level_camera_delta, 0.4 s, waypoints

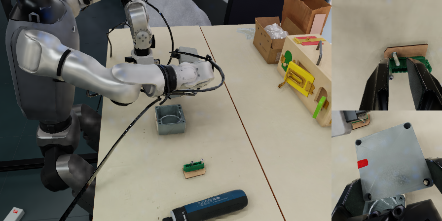R 31 504 692, -29 71 64, 92 2 40, 75. L -72 553 815, -4 99 10, -97 -1 -23, 19. Camera 580, 0 65 76, 100 -1 0

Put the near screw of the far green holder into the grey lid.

R500500500500500500485 L500501500500500500481
